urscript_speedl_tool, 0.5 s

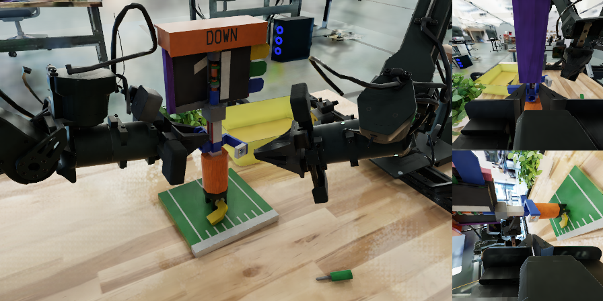R 53 286 421, -92 31 22, 31 95 -4, 0. L -44 280 468, 85 19 49, 49 0 -87, 18. Camera 452, 0 55 83, 100 0 0

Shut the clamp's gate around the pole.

speedl(in_tool([0.000, 0.000, 0.000, 0.00, 0.00, 0.00]), a=5) # right
rq_move(255) # right
speedl(in_tool([-0.002, 0.014, 0.000, 0.00, 0.00, 0.00]), a=5) # left
rq_move(255) # left
